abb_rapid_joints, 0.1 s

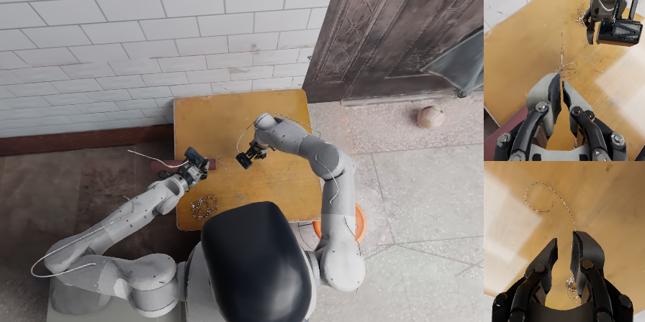R joints 3 -78 -46 -61 -52 -55 -3, 471 -77 84, -11 21 -97, 83 56 2, 15. L joints 54 -22 -20 -123 29 7 -12, 411 120 230, 61 -64 -47, -72 -69 0, 1. Camera 55 3 1327, 30 -2 -95, -9 -100 -1
T_ROB_R: MoveAbsJ [2.9,-78.4,-46.0,-60.6,-51.9,-55.2,-2.6], vmax, fine, tool0;
T_ROB_R: g_MoveTo 14.9;
T_ROB_L: MoveAbsJ [53.9,-21.8,-20.3,-122.9,29.3,7.3,-11.5], vmax, fine, tool0;
T_ROB_L: g_MoveTo 0.7;

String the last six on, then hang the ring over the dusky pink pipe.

T_ROB_R: MoveAbsJ [1.2,-82.9,-48.0,-58.2,-61.9,-53.9,-8.1], vmax, fine, tool0;
T_ROB_R: g_MoveTo 15.8;
T_ROB_L: g_MoveTo 0.0;
